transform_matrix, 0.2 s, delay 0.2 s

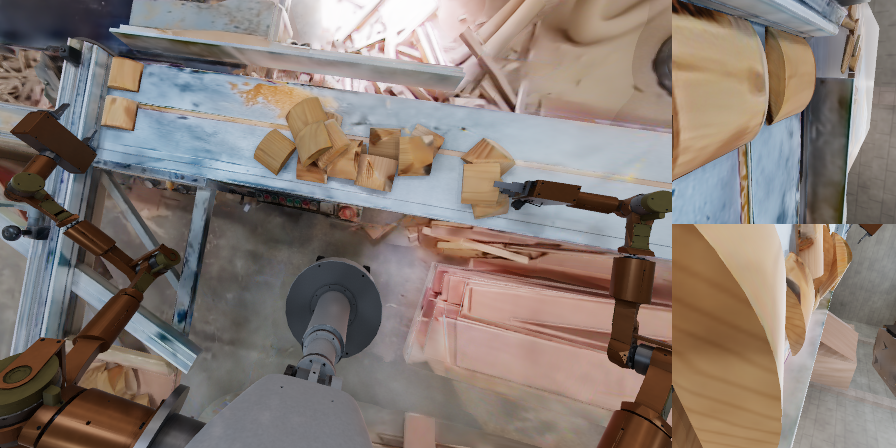R 666 -396 71, 6 96 -27, -13 27 95, 64. L 623 885 116, 86 22 -47, 48 1 88, 82. Base. Head 12 46. Camera 468 -28 762, 0 8 -100, 20 -98 -8
right matrix: -0.990 -0.128 0.062 0.666 0.025 0.272 0.962 -0.396 -0.140 0.954 -0.266 0.071; gripper: 0.064
left matrix: -0.201 0.478 0.855 0.623 0.975 0.010 0.223 0.885 0.099 0.878 -0.468 0.116; gripper: 0.082
base: 0.000 0.000 0.000
head: 0.211 0.804

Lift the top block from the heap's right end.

right matrix: -0.990 -0.122 0.067 0.667 0.021 0.346 0.938 -0.395 -0.138 0.930 -0.340 0.061; gripper: 0.039
left gripper: 0.080
head: 0.209 0.803
